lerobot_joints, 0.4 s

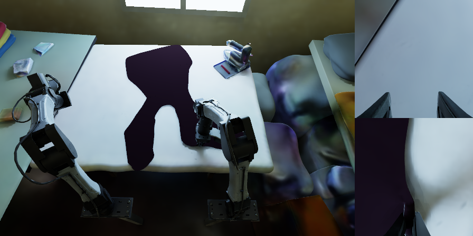R joints 18 119 83 -69 -10 113, 296 -140 25, -28 9 -96, -95 8 29, 9. L joints 31 110 97 -44 3 5, 428 520 168, 50 24 -83, 43 -90 0, 44. Camera -107 -39 917, 52 2 -85, 2 -100 0
{"right_j1.pos": 18.4, "right_j2.pos": 118.5, "right_j3.pos": 83.3, "right_j4.pos": -68.9, "right_j5.pos": -9.8, "right_j6.pos": 112.6, "right_grip.pos": 9, "left_j1.pos": 31.2, "left_j2.pos": 109.8, "left_j3.pos": 97.2, "left_j4.pos": -43.8, "left_j5.pos": 3.5, "left_j6.pos": 5.2, "left_grip.pos": 45}

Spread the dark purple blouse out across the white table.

{"right_j1.pos": 18.5, "right_j2.pos": 119.8, "right_j3.pos": 82.1, "right_j4.pos": -70.9, "right_j5.pos": -10.2, "right_j6.pos": 113.3, "right_grip.pos": 0, "left_j1.pos": 31.2, "left_j2.pos": 109.8, "left_j3.pos": 97.2, "left_j4.pos": -43.8, "left_j5.pos": 3.5, "left_j6.pos": 5.2, "left_grip.pos": 45}
